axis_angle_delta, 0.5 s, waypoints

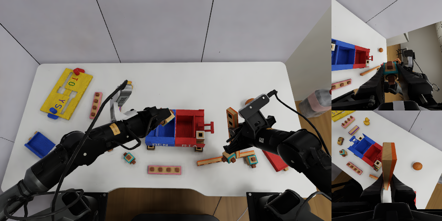R 216 -178 235, 47 31 -83, 54 -84 -1, 15. L 225 36 332, 49 -76 -43, 5 -47 88, 31. Camera 12 8 854, 40 3 -92, 0 -100 -4

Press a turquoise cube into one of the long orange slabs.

right position: 1.5 6.6 3.7; rotation: 0.88 -0.47 0.09 18.9; gripper: 0.0
left position: -0.2 0.0 0.5; rotation: -0.63 -0.76 0.14 1.2; gripper: 0.0
